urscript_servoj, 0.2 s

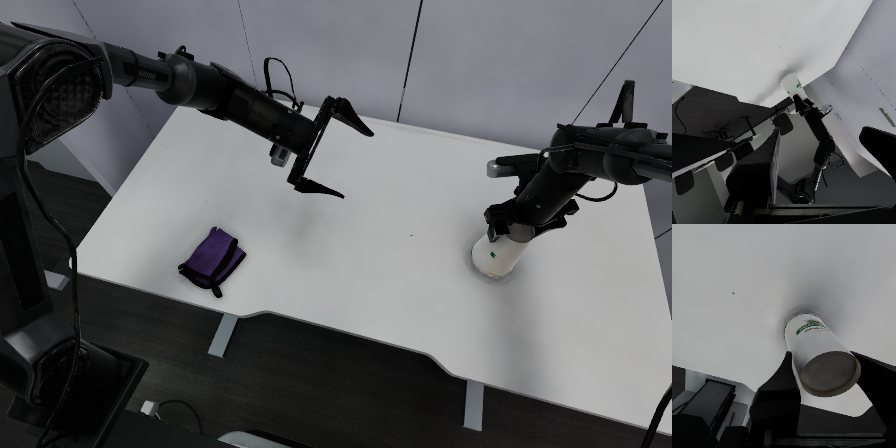R joints 9 125 -79 -1 46 -12, 403 -245 125, 3 -1 -100, 36 -93 2, 65. L joints -7 120 -74 -76 63 -17, 387 54 239, 4 -88 -47, 84 -22 49, 99. Camera 13 -22 685, 49 13 -86, 26 -97 0
servoj([0.1623, 2.1845, -1.3833, -0.0217, 0.8024, -0.2012]) # right
rq_move(89) # right
servoj([-0.1262, 2.0991, -1.2875, -1.3211, 1.1054, -0.2987]) # left
rq_move(1) # left

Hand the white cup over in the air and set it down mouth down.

servoj([0.1485, 2.2453, -1.4073, -0.0015, 0.8150, -0.2122]) # right
rq_move(93) # right
rq_move(0) # left
